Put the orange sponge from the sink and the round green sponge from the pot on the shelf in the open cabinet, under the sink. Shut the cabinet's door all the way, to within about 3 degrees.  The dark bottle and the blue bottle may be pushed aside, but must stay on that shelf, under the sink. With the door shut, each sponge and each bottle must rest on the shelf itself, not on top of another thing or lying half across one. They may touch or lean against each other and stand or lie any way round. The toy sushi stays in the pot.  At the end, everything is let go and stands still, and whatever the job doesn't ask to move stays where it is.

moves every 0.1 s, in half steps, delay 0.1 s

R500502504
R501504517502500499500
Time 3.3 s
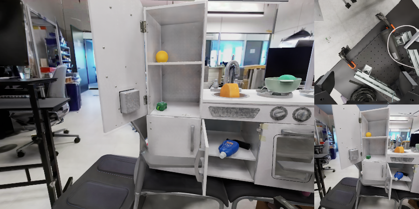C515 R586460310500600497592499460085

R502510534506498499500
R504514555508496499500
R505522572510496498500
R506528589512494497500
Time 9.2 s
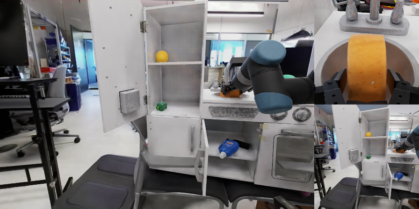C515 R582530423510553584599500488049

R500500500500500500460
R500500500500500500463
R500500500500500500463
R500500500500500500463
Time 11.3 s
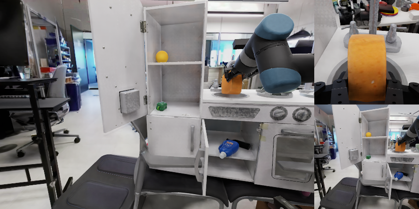C515 R582513420510553584599500488037

R498494494
hold
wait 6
R476496475497500503490
R421484414492502508490
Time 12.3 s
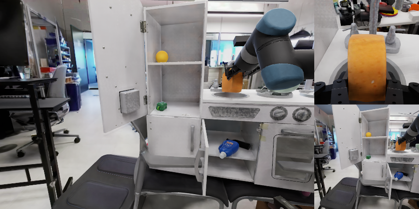C515 R582512419510554584599500488037

R365472334488504512490
R344468276484506513490
R370474271485506511490
R418484331490504507490
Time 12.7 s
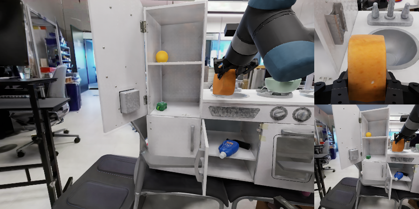C515 R560509390508561579599506486037

R466492417
R491496480
hold
hold
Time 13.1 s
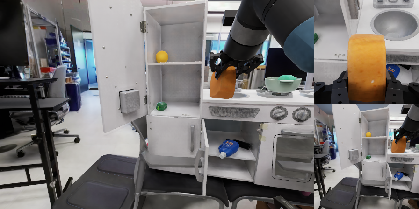C515 R552507374508563577598507484037

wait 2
R503516507498500501490
R511564521489502500490
R524630540478506501490
R536692548467510499490
R547732543463512501490
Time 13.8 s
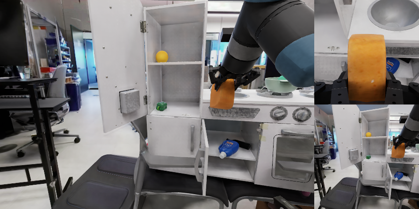C515 R555521378509569571598506482037

R556748528461512502490
R557736510464512503490
R549696498469510503490
R532632493478508501490
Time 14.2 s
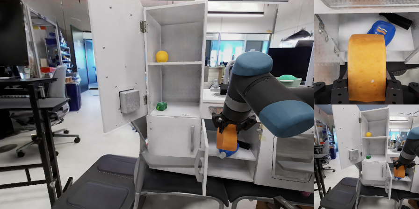C515 R564563382513584553596501474037

R515564495489504500490
R504518498
hold
hold
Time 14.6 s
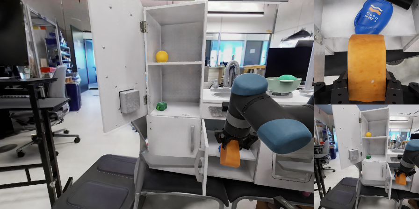C515 R567575381514587547596500471037

hold
R503502512
R506504524502500499490
R508504534
R509504531504500498490
R509502531
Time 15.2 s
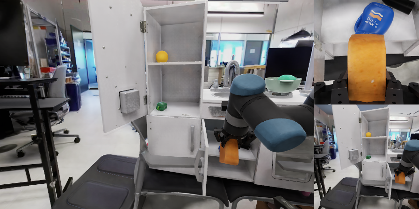C515 R568575386515587547596500471037

R508504529506500498490
R510504533
R508504529506498498490
R509504531507498497490
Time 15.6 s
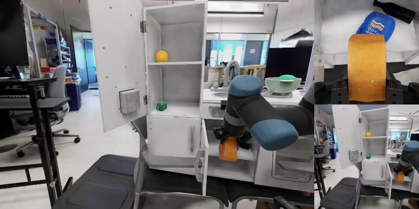C515 R569575391515585550595500470037

R509506531511498495490
R510506533513500494490
R509506531511500495490
R506506530514498496490
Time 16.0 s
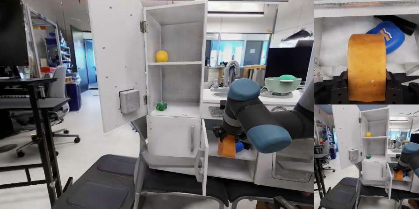C515 R571575397517581556596500470037

R505508533515494495490
R504508533517492495490
R503508531517494493490
R500510530517492495490
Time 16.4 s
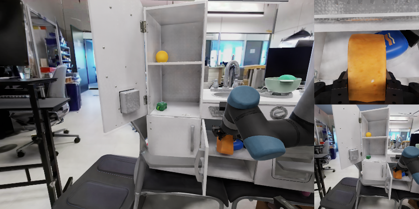C515 R571576403517575564596501473037

R498510531519488494490
R496512532519486494490
R496510526515488494490
R496512526515488495490
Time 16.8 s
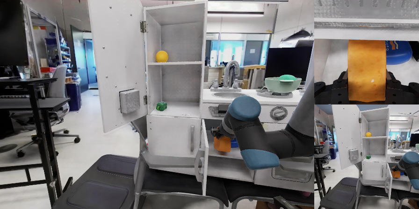C515 R571577408515566573598501479037

R493512525518488496490
R494512527520488496490
R494512522516490497490
R498512520514490496490
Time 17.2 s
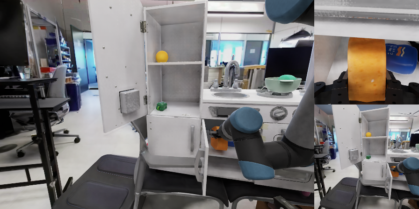C515 R570579413511558581599501486037

R497512519514492498490
R499512518514492496490
R498512516512494497490
R499510513510494498490
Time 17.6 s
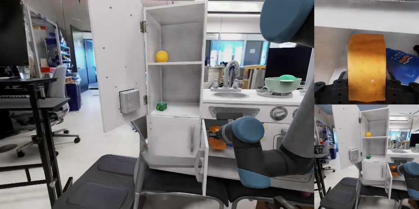C515 R569580417508550586600501491037

R498510512510496498490
R500508509508496499490
R500508509507496497490
R501508506506496499490
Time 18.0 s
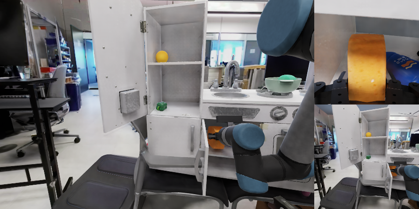C515 R569581419506545589600501493037

R501508508508498499490
R501508506506498499490
R501506506506498498490
R500506504504498498490
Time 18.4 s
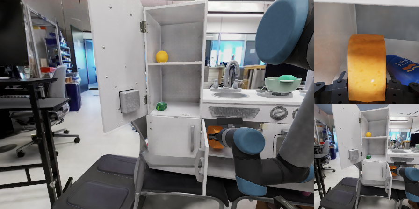C515 R569582420505541591600501495037

R502506506506500498490
R502506506
R502506504504498498490
R499506503504498498490
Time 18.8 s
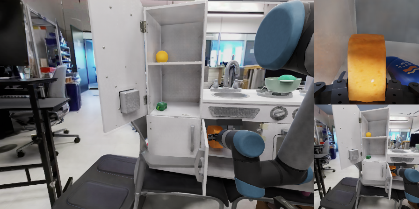C515 R569583422505538592600501495037

R499506503
R502506504504500498490
R502506504504498498490
R502506504506498498490
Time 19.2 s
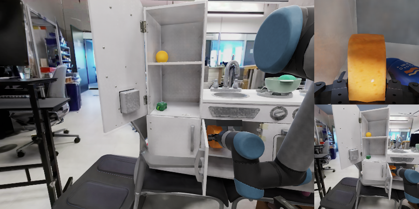C515 R569583422504536593600501495037

R500506504
R500506504504498498490
R501506502
R500504500
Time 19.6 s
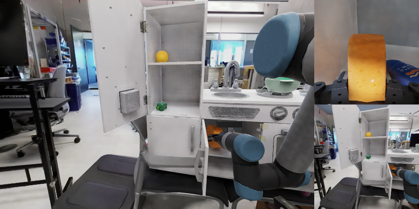C515 R569583423503534594600501496037

hold
hold
hold
hold
hold
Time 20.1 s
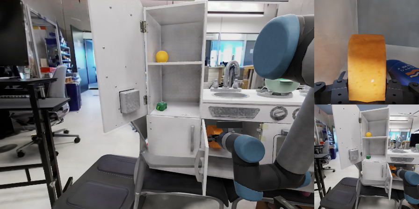C515 R569584423503533594600500497037

hold
R500500500502500499529
R500500500502500499529
R500500500502500499529
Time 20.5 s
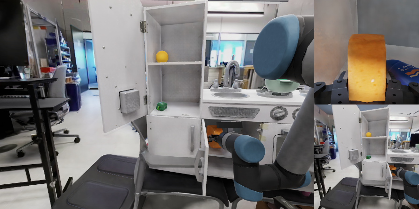C515 R569584423503533594600500497040

R500500500500500500522
R500500500500500500509
hold
hold
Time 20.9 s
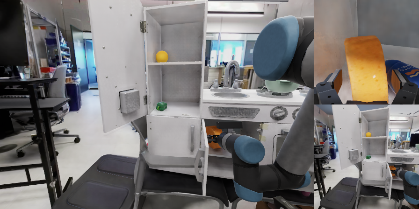C515 R569584423503533594600500497065

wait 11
R499492498496502502500
R500472489486504502500
R502446469471506504500
R505422441460508504500
R508410409454510505500
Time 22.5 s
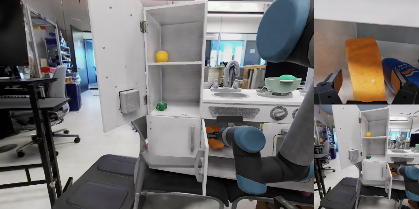C515 R570577418505547588600500494065

R511412380451510504500
R513424364454510505500
R512442373464510503500
R509462411477508501500
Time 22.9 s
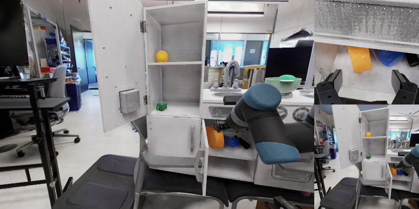C515 R571565398509568573599500489065

R504480459489504500500
R500492489
hold
hold
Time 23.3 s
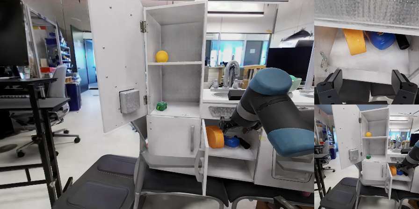C515 R572562390510573567599499486065

hold
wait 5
R507486506500502500500
R524448516502508504500
R551392526502516506500
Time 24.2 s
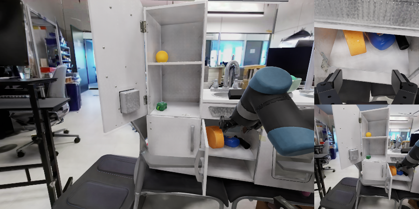C515 R573559391511573567599499485065

R576340530504522509500
R592306521504526509500
R600292504505530511500
R598294484505530511500
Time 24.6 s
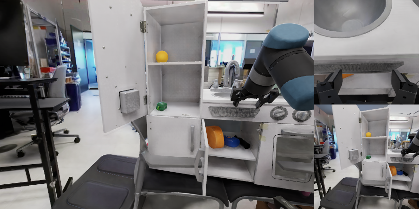C515 R586532394516573567596505472065

R589314468505528511500
R569352463504522509500
R544406472502514506500
R521458489501506502500
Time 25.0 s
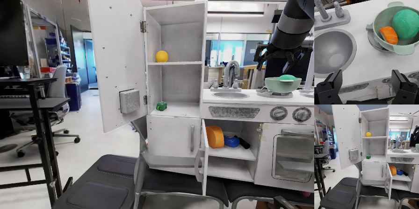C515 R600502389522573565590511457065

R506490499
hold
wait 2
R504502505498502501500
R511506515495510504500
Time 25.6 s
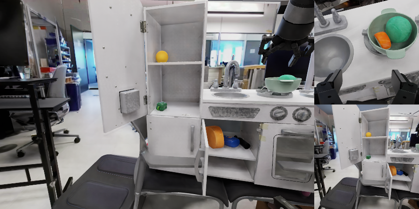C515 R602498388522573565589512456065

R522512530491520510500
R532520543487532515500
R540526552483540516500
R546528556480550515500
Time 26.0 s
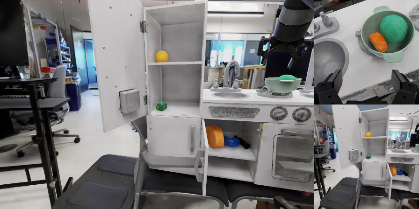C515 R606500394526578557581514444065

R552528558480556515500
R554528555481560512500
R556526550482560510500
R556522543483560505500
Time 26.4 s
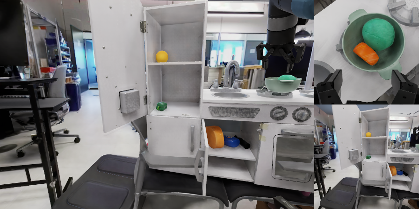C515 R614505404535586537556512418065

R553520536484558503500
R548516529487554499500
R543512523488546497500
R536510517489538496500
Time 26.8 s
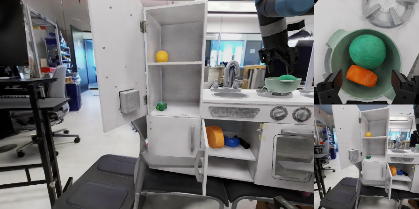C515 R624507410544589512520504402065

R527508512491528495500
R518506505497518497500
R508504503499508498500
R503504501
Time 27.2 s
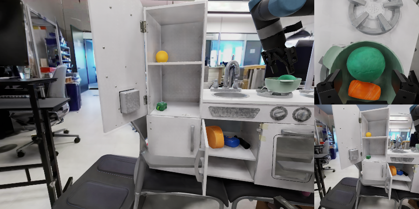C515 R628508412547588504508500400065

R501504502
R500504500
R500504500
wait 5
R507514501499496498500
R524540505500488491500
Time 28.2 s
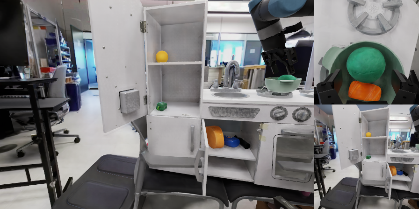C515 R628508412547588504507500400065

R537564506501480487500
R535560505501482487500
R520534500499490494500
R506510499
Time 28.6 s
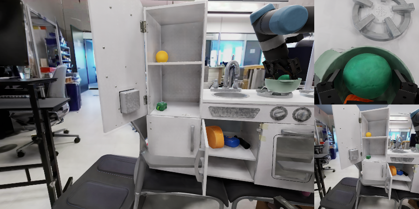C515 R633517413552585509516500401065

hold
hold
hold
R500500500500498500460
R500500500500498500460
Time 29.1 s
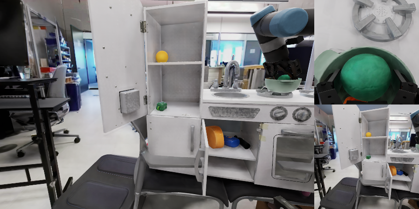C515 R634518413552585509517500401065

R500500500500498500460
R499498498500500500460
R500498500500500500460
R500498500500500500460
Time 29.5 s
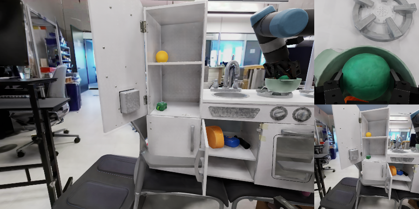C515 R634518413552585509517500402054

R500486500
R500474500
R500464500
R501468502
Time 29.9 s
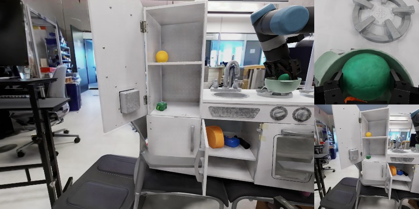C515 R634516413552585509518499402054

R498466501
R498464501
R498460501502502499490
R498466501
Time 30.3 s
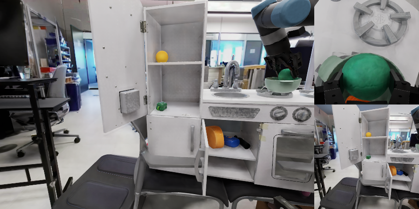C515 R634511413552585509517499402054

R497466499
R496464495
R494462492
R494466492
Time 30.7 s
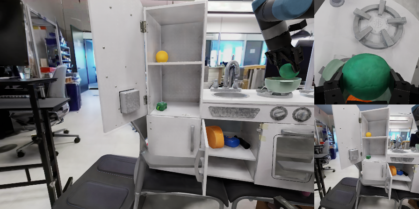C515 R633505412552585508517499401054

R496478495
R497488499
R496494502
R496494502
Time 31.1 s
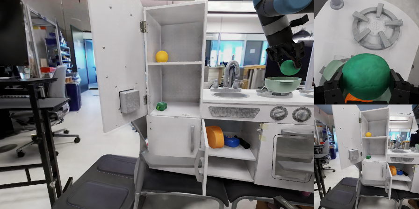C515 R633503411552585509517500401054

R498496501
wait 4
R489500496500496500490
R462498482499484503490
R422496460497466503490
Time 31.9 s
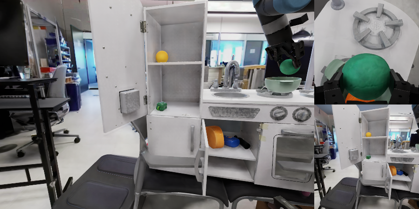C515 R631502411552585510518500402054

R384496433495450504490
R358500409497436503490
R346504386496428502490
R345508369497422499490
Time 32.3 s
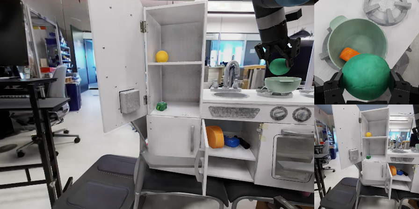C515 R611501398545586524547499412053

R353510359498422496490
R371514360500426496490
R394516372502436495490
R421516395502450495490
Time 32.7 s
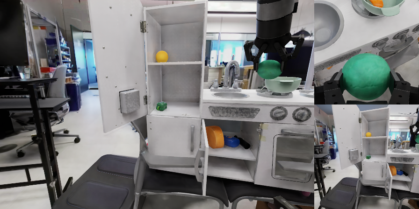C515 R586503374532585542582498442053

R452512429501468497490
R479508468499484498490
R494504492
hold
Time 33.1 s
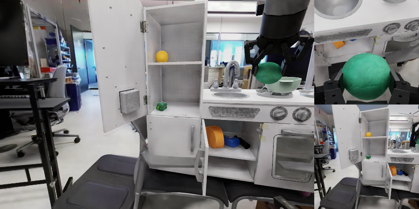C515 R578504362525584548591497458053

R499504498
hold
hold
hold
hold
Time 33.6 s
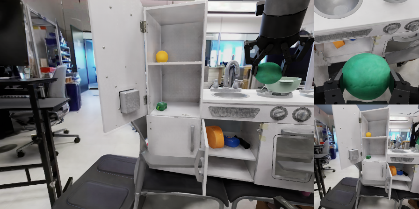C515 R578504362525584548591497459053

R500510509
R501532528501502502490
R503564557
R507600582503506501490
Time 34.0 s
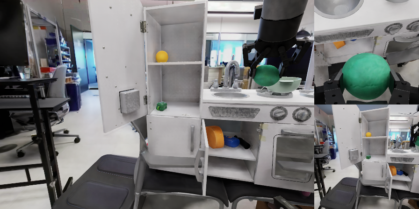C515 R577508365524584548591497459053

R512632597503506501490
R517660599503508501490
R523682593501508502490
R525696578501508502490
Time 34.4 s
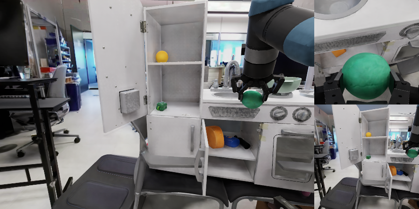C515 R580536383526584548589498455053

R528700560503508501490
R528690540503508501490
R525668522503508501490
R522632510501506502490
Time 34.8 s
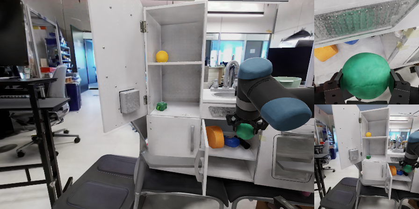C515 R584566391527583548588499452053

R514584503
R509538500
R503510501
hold
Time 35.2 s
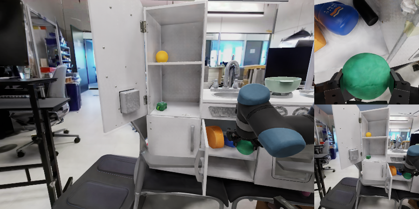C515 R586580392527583548587500451053

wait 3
R504510509507502497490
R506516519514502492490
R507522525519500489490
R506520524519500489490
